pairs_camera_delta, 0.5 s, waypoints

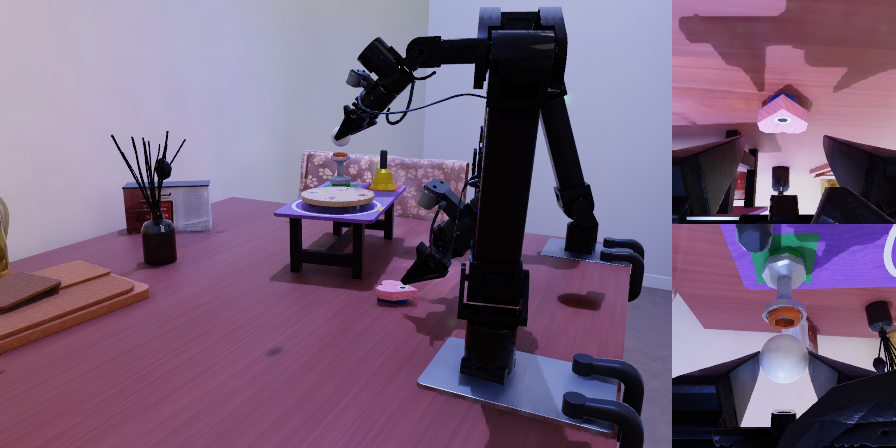R 15 -195 1244, -66 63 40, -32 24 -92, 43. L 126 79 913, -65 62 45, -39 24 -89, 69. Camera 362, 0 -97 -25

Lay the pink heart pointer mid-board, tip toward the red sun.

R: position x=-1 y=+10 z=+3 rotation rx=+0.0 ry=+0.0 rz=+0.1 grip=-43 | L: position x=-12 y=+11 z=+8 rotation rx=-0.2 ry=-0.1 rz=+0.2 grip=+1
